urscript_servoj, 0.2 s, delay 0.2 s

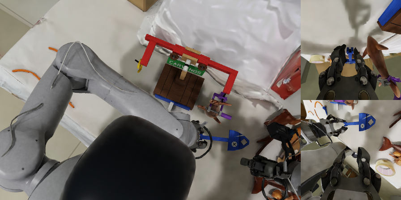R joints 82 -37 -88 -116 56 -12 53, 314 -236 226, -4 56 -83, 32 -78 -54, 36. L joints 12 -76 2 -107 -152 -30 68, 327 -88 95, 26 -30 -92, 88 46 10, 20. Camera 122 -30 1221, 19 12 -97, 54 -84 0
servoj([1.4239, -0.6377, -1.5424, -2.0205, 0.9810, -0.2052, 0.9327]) # right
rq_move(178) # right
servoj([0.2143, -1.3290, 0.0342, -1.8637, -2.6537, -0.5267, 1.1835]) # left
rq_move(212) # left

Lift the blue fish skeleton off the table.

servoj([1.1189, -0.4745, -1.4171, -1.8367, 1.1693, -0.5534, 1.1757]) # right
rq_move(177) # right
servoj([0.0579, -0.9740, -0.0481, -2.2779, -2.7211, -0.2410, 1.1913]) # left
rq_move(255) # left
